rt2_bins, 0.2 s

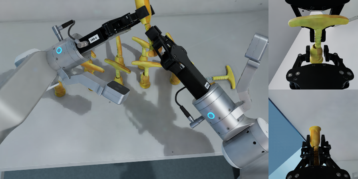R 555 -41 394, 66 65 38, 70 -34 -63, 10. L 585 -21 414, 12 -83 54, 69 -32 -65, 29. Camera 149 1 870, 52 -1 -85, -1 -100 1

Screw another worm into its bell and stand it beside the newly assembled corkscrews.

0 129 128 129 149 135 147 255 128 128 128 128 128 128 255
